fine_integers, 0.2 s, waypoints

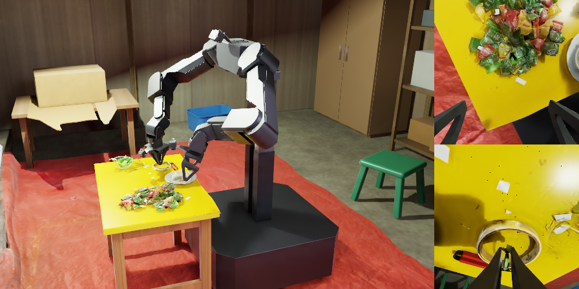R 436 -160 34, -12 -7 -99, 52 -86 0, 10. L 408 214 130, 30 -14 -94, -43 -90 0, 99. Base. Camera 835 1691 807, -33 -88 -34, -94 35 0
43608,-15984,3357,29835,8280,-2030,998,40822,21399,13047,29501,-6607,5027,9880,0,0,0

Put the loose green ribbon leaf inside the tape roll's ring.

43623,-16022,3281,29835,8280,-2030,496,40840,21393,13044,29503,-6608,5029,9999,0,0,1
